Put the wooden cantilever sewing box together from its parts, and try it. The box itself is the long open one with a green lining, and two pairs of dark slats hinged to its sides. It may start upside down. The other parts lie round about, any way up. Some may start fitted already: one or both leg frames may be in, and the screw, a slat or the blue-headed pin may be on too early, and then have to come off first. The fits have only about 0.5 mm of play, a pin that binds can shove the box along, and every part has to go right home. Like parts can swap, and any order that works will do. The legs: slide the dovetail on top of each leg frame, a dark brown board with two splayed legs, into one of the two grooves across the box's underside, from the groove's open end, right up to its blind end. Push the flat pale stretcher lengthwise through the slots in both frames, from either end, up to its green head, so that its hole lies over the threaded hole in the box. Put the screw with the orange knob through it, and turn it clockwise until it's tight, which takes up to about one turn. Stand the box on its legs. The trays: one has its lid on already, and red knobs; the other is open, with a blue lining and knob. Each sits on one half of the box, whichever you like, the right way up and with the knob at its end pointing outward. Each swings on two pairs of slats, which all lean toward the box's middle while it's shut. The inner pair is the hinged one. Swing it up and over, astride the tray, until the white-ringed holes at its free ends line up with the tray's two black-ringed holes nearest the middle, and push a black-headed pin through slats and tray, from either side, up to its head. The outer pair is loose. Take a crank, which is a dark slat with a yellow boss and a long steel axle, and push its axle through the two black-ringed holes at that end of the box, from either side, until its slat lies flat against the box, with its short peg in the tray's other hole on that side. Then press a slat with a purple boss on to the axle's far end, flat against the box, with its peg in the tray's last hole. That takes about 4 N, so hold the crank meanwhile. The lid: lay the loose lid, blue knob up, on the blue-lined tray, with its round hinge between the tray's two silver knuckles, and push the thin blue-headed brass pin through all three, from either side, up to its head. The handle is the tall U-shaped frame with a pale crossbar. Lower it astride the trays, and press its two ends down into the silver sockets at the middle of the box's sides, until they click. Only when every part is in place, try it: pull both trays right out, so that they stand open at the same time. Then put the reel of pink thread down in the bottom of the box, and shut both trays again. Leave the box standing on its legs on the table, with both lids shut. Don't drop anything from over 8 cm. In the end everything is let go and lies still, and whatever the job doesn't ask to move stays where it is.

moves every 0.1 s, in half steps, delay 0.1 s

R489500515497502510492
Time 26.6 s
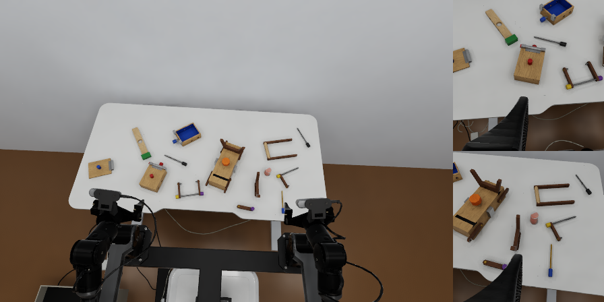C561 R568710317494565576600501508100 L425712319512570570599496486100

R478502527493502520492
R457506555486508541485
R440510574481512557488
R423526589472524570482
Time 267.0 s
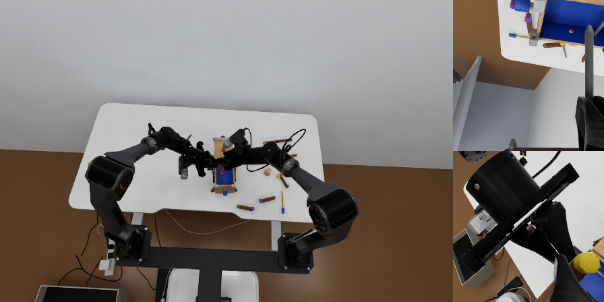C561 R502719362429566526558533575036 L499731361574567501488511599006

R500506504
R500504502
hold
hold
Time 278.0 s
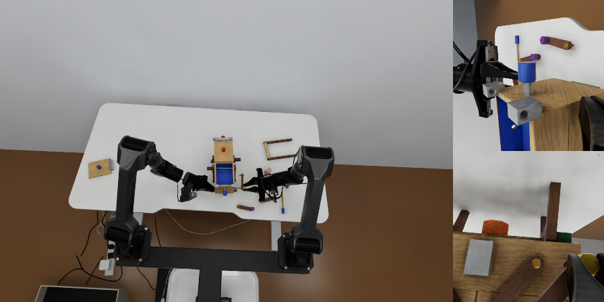C561 R528775353420560502503508400016 L494770350582555483445583502000

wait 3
R494500500 L502500500
R486500499 L502500502
R482500499
R480500499 L502500502
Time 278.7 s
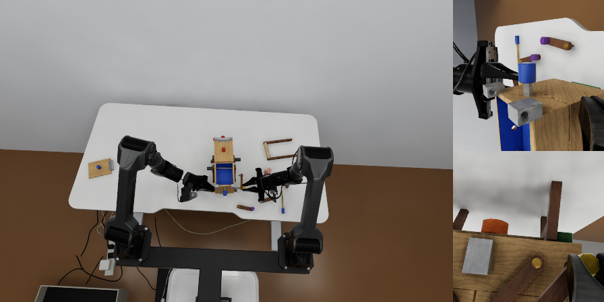C561 R526775353420560502504509400016 L494770350582555483445583502000

R478500499 L502498504
R478498499 L502498504
R474496497500500502490 L504498504
R474496497500498504490 L504496504
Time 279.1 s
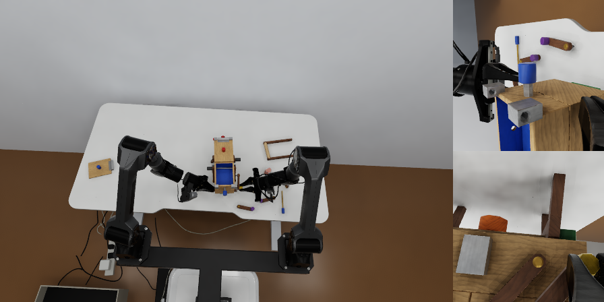C561 R523775353420560502504509400016 L494770350582555483445583502000

R472494496 L504496502502502498500
R470492496498498506490 L504494502
R476492495 L504494504
R482492497 L504494502
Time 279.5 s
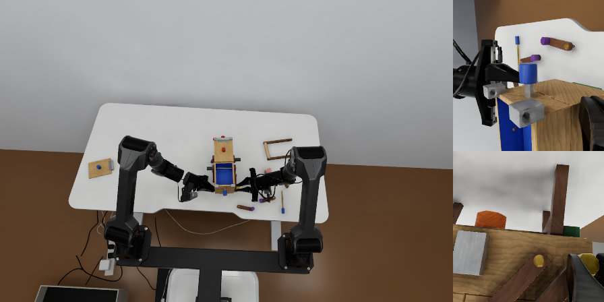C561 R520775353420560502504509400016 L494770350582555483445583502000

R488492497 L502494502
R488492497 L502496502
R488492497 L502496502
R488492497 L502494502
R488494495 L502496502
R490494495 L502496502
R490494495 L502496502
R490494495 L502496502
R490494495 L502496502
R490494495
R490494495
R490494495
R490494495
R496496498500498502514 L498498500
R500500500500500500514 L496500500
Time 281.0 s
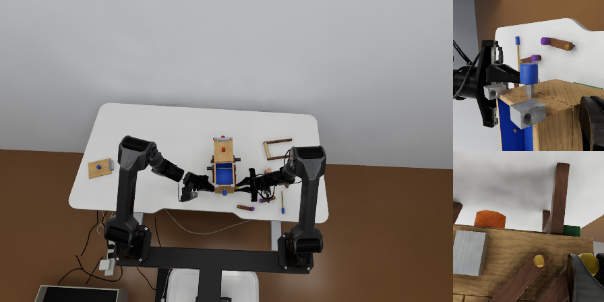C561 R520774353420560502504509400016 L495770350582555483445583503000

R500500500500500500511 L496500500
R504502504
R504502504
R504502504
R504502506
R504502506
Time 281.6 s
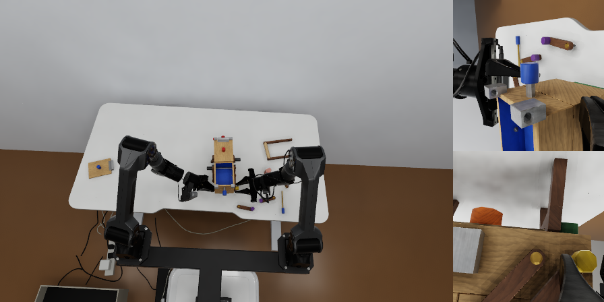C561 R519774352420560501505508400027 L495770350582555483445584503000

R504502504
R504502504 L498502498
R504502504 L498504498
R504502504 L498504498
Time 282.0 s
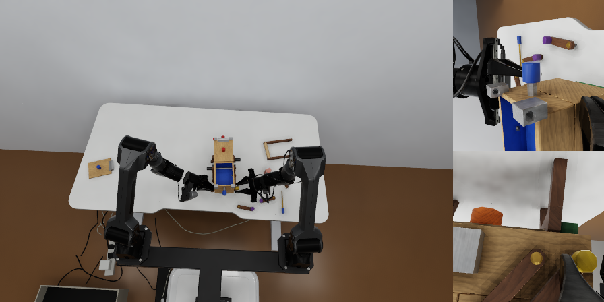C561 R519774352420560501505508400027 L494770351582554483446584503000

R504502504 L498502498
R504502504
R504502504 L498504498
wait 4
R514494501 L484504497
R526484501 L470504498500500502500
R554468501502498494500 L454488497516510503500
R578458496503494490500 L444474493530520502500
R612454492516478471500 L457450492554536501500
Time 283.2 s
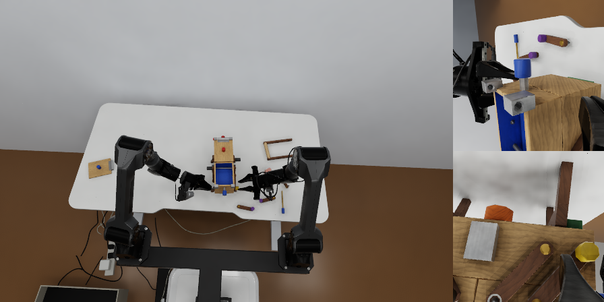C561 R524770355420560504503511401027 L490769351582555484446584507000

R635458486529462454500 L476434495572544502500
R649462485539452440500 L490426497582548501514
R656466487542448433500 L496426496584550501507
R660466493544446431487 L498428494584552503500
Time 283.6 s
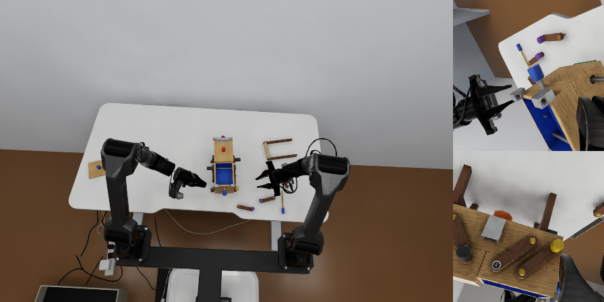C561 R547761354439579502530526408027 L486756351579560488455570555009

R662464499546446429487 L498428494584552503500
R650466503542450435478 L500430496584552503505
R638468504541454440484 L504430496584552503505
R608476502531462452500 L514434493584554503506
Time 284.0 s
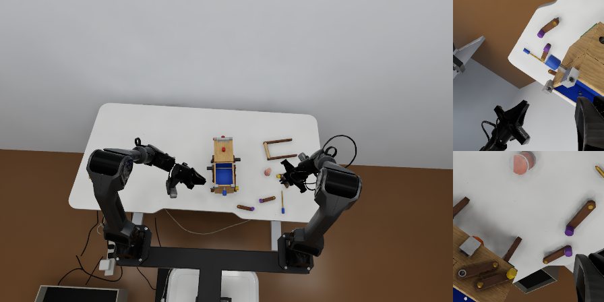C561 R570754355467594511563530428000 L486744350576564494477537590009

R584484499524470463500 L522438491582556503500
R550494497513480477500 L535448488578560502505
R528498496505488488500 L545454489576564502500
R516502497502494494500 L558464491574568502505
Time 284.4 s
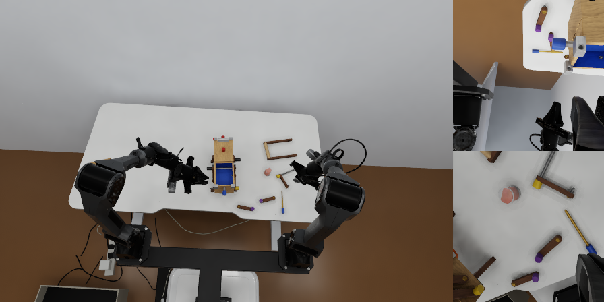C561 R579752355478596517574527439000 L491736346575566494510497599015

R512502497502496494500 L566472492574570500500
R510502497502496496500 L572482492572572500505
R510502497 L576486492570574498500
R508502498 L580492491570574498505
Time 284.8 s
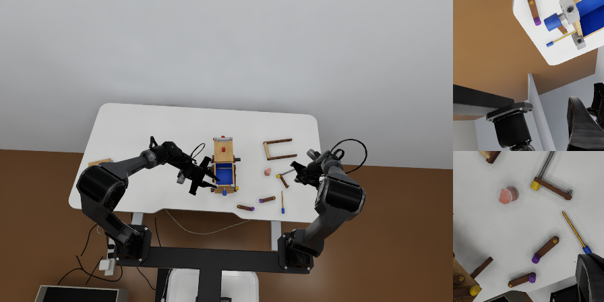C561 R580752355479596517575527439000 L500733342572568489543468584021

R506502500 L582498489568574498500
L584498489570574496505
L586496491570572494500
L588494491570572490505
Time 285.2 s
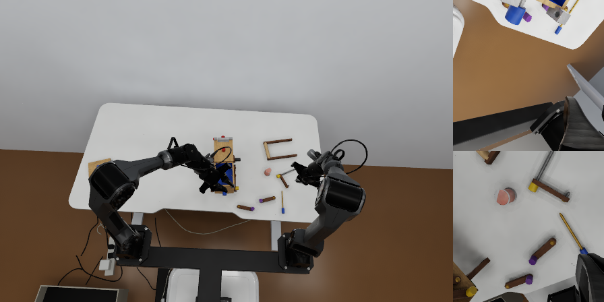C561 R581752355480596517576526440000 L514734337566573481573443537027

L590494491571572488500
L592498491571572488505
L594502491571572488500
L590520493570572490505
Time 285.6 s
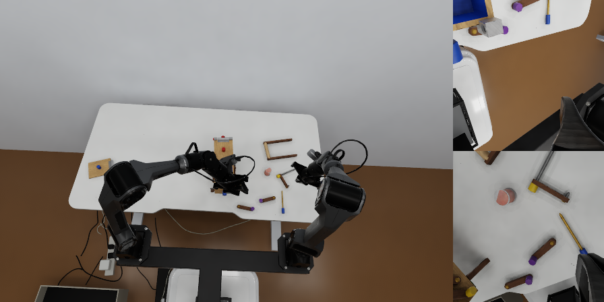C561 R581752355480596517576526440000 L525736334563575480575435491033

L586536493570574494500
L566562500570574498500
L550580505568576502500
L533592510566576504500
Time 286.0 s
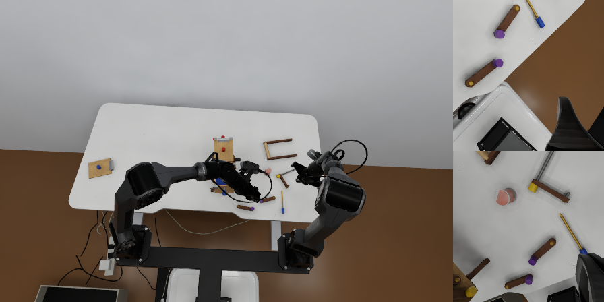C561 R581752355480596517576526440000 L535746331554582480560446441037

L527596512564578506500
L523596515562580506500
L525596515562580504500
L525584515556576503500
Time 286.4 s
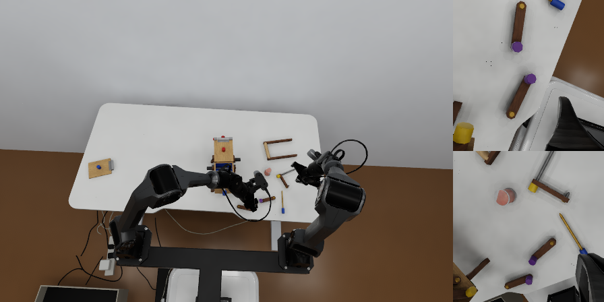C561 R581752355480596517576526440000 L535768332538591485522475406037

L525574515550570501500
L527552512538556500500
L527534512530544496500
L527510510520526493500
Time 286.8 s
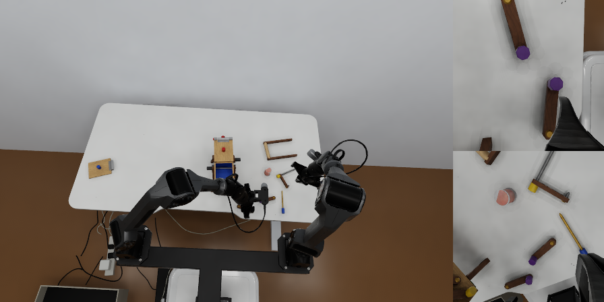C561 R581752355480596517576526440000 L534780332530595490492492401037

L527494509514514491500
L527486509510506491500
L527484509508502492500
L524484507508502492500
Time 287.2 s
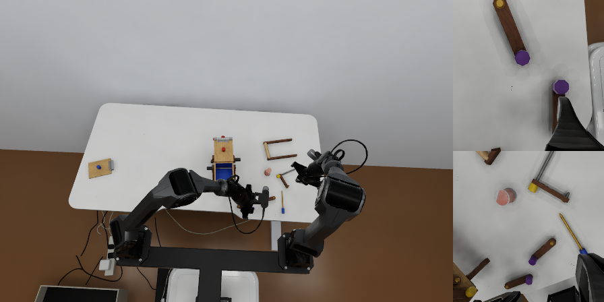C561 R581752355480596517576526440000 L535782333530595491484496401037

L522486507508500492500
L518488505506500494500
L512490505
L506494504
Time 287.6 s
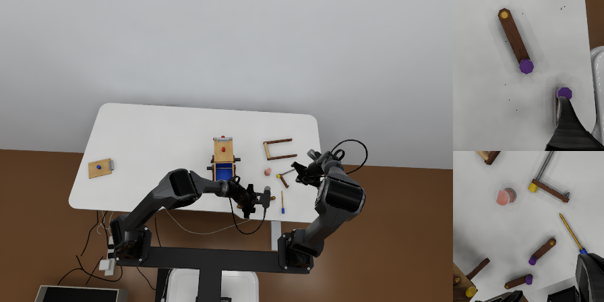C561 R581752355480596517576526440000 L537781334532595494482499402037

L502496502
hold
hold
L502508502
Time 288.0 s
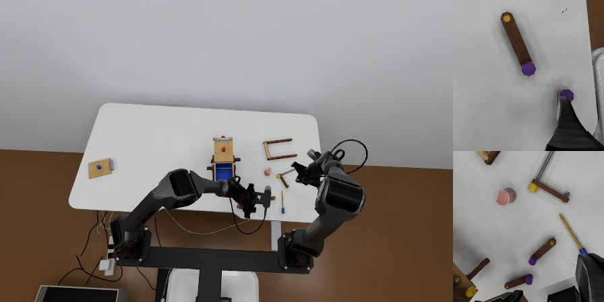C561 R581752355480596517576526440000 L537781334532594494483500402037

L502518502
L502538504
L500558506
L496568506
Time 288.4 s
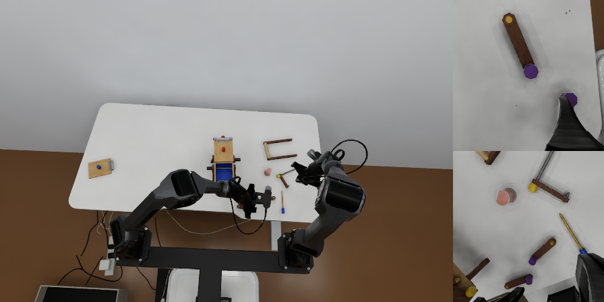C561 R581752355480596517576526440000 L538784334533594495483500401037

L496568508
L497556512
L497546512
L497528510
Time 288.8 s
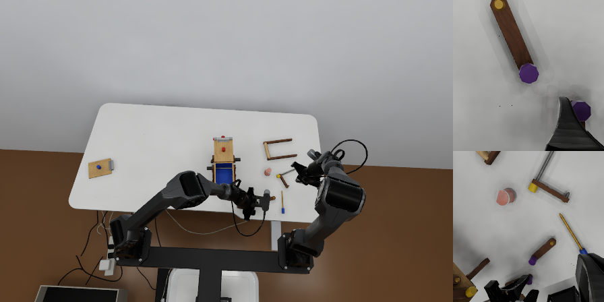C561 R581752355480596517576526440000 L538793334533594494482500402037

L494516508
L494508508
L494506508
L494508506
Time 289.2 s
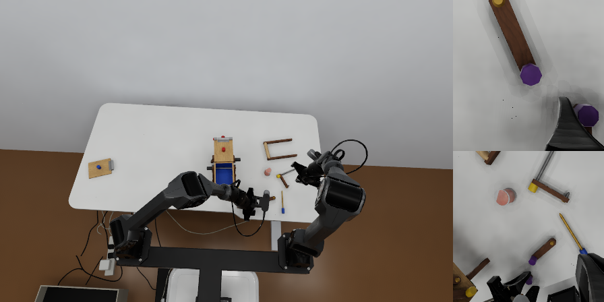C561 R581752355480596517576526440000 L539795334533594494482500402037

L494508506
L494506504
L496504504
hold
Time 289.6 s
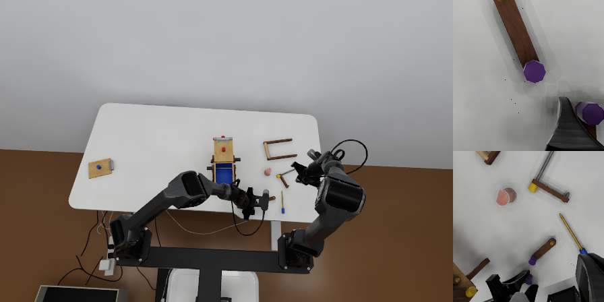C561 R581752355480596517576526440000 L538796335533594494483500401037

hold
hold
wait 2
L500500498500500500464
L500500498500500500464
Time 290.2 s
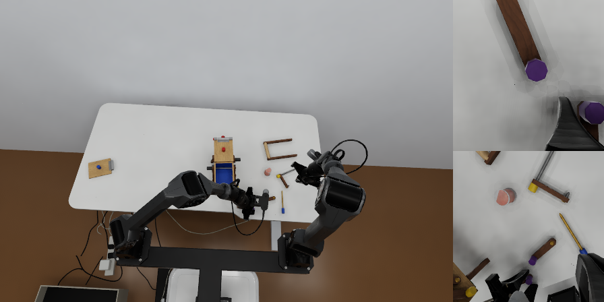C561 R581752355480596517576526440000 L538796335533594494483500401030

L500500498500500500478
L500500498500500500486
L500500498500500500486
L500500498500500500486
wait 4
L500486498
L502474496
L502446492
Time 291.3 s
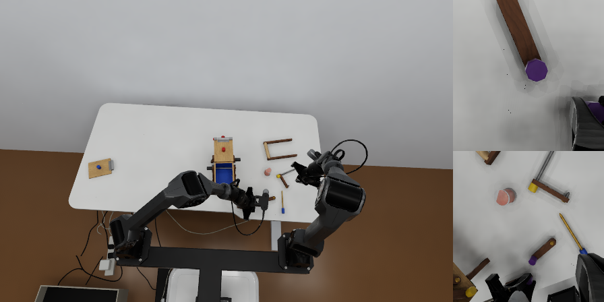C561 R581752355480596517576526440000 L538796336533594494483500401016

L503420488
R484508499502494504500 L503386484492490498490
R468514498505488510500 L501366482484480497490
R436528498509474522500 L495350484467456492490
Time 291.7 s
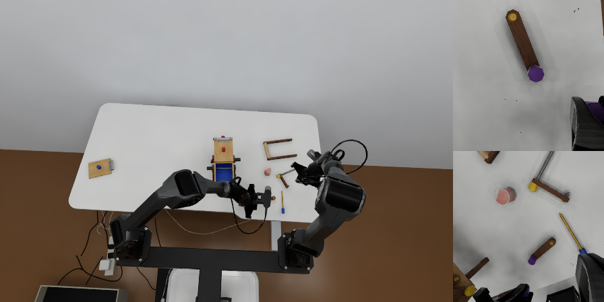C561 R580753354478596517577528443000 L540780335535593494488498401016

R412540501514464531500 L489344487455440489490
R386550501518452541500 L479346489445430487490
R370556501521446547500 L472350496439424487490
R362558502523442551500 L446374505437424492490
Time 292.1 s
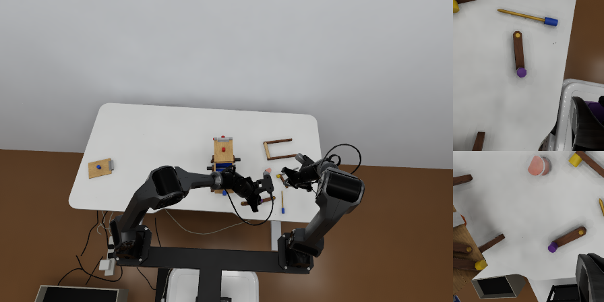C561 R567760354459590517581544460000 L540758333544589487517478404016

R358556498523440553500 L423396512436424498490
R356552496523440555500 L401438520434424506490
R356550498525440555500 L391466522434426510490
R368538506523450547500 L391486522435426512490
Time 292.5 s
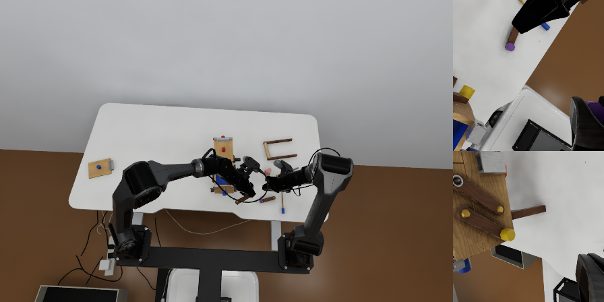C561 R543772351429571504571571496000 L527742337553582480558447438016

R380526505518460539500 L393492522435426512490
R410510505511478525500 L397492520436426510490
R434498506507490516500 L399490520436426508490
R460492506504498508500 L403490518436426506490
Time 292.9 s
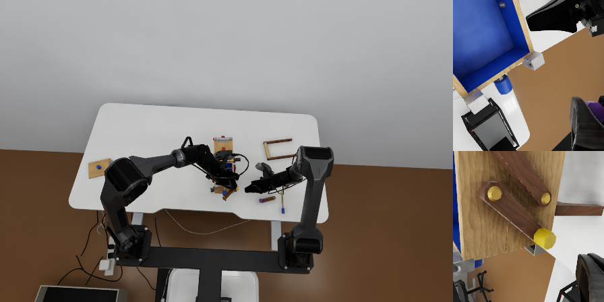C561 R528777351420560495559580512000 L510741342558578478578439488016

R478490507502500506500 L405490517436426504490
R486492507502500506500 L409490517436426504490
R488492505 L411492515436428502490
R490492505 L419502513434428500490
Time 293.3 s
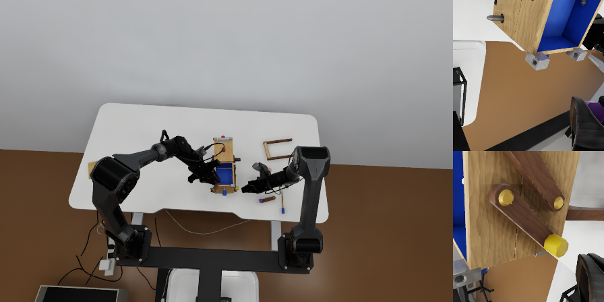C561 R526777351420560496559580512000 L495740348565573479574446540016

R490492505 L424512510432430500490
R492492504 L442530505428436500490
R494494502 L454550503422440498490
R496498502 L472566494416446499490
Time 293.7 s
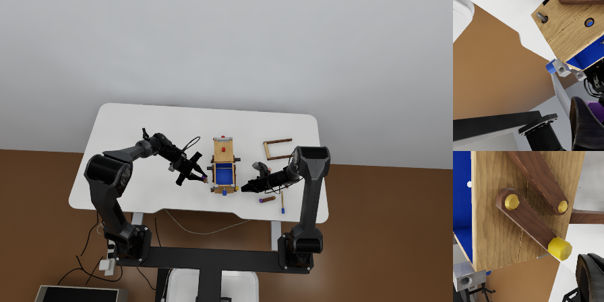C561 R525776352419558497557581513000 L486743352571568482553464577016

L485574489412450497490
L495576488410452495490
L504574494409454493490
L506574498411454493490
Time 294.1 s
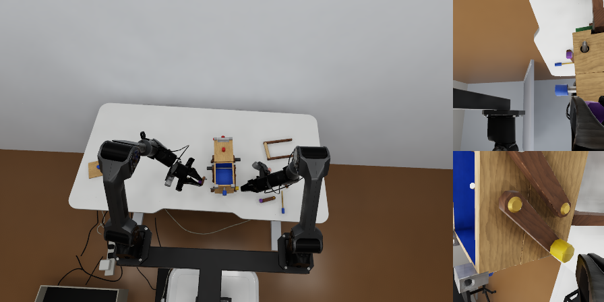C561 R525776352418558497557581513000 L483757351577558474527506596016

L506574500411454493490
L508568500419458493490
L512560499425460492490
L520532501450474493490
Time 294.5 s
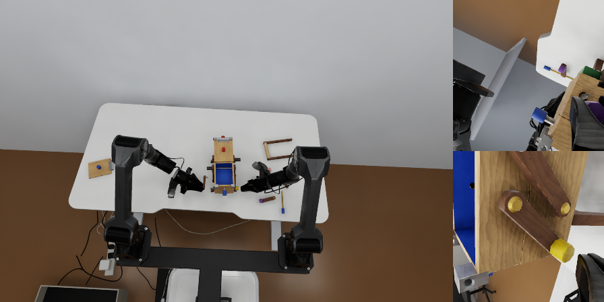C561 R525776352418558497557581513000 L483772351585545471504548587016

L526508503469484492490
L520492503484492493490
L514486499490498493490
L510486493492500494490
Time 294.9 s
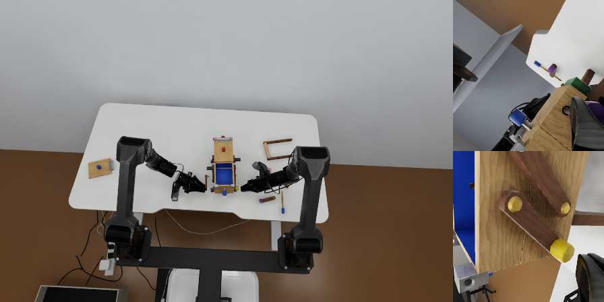C561 R525776352418558497557581513000 L485777353588541474495561579016

L508486492494500494490
L506486492494500494490
L506486492494500494490
L506488492494502494490
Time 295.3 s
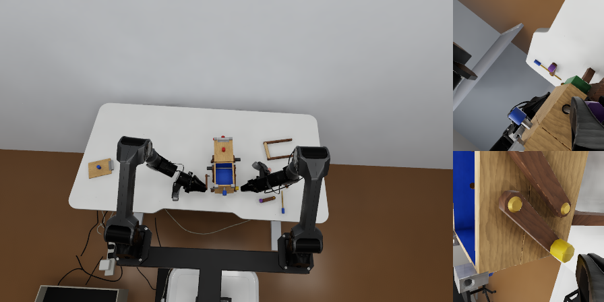C561 R525776352418558497557581513000 L486776353588540474495561579016

L504492494496500496490
L502496494
hold
hold
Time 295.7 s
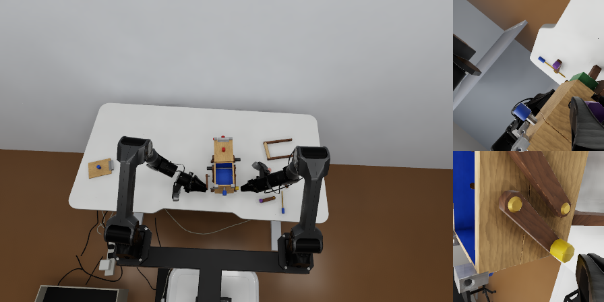C561 R525776352418558497557581513000 L486775352589538474497563578016

hold
R496500498 L500500498
R490498499 L502500496498502500490
R488500499 L506500498
R488500501 L508500498
R494500500 L512500497
L514500499
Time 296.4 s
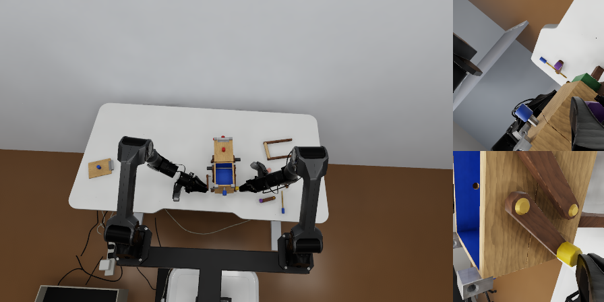C561 R523776352418557496556581513000 L487775351589537472497563577016

L516500501
L516500503
R498498500 L518498505
R496498498 L522498507500498498490
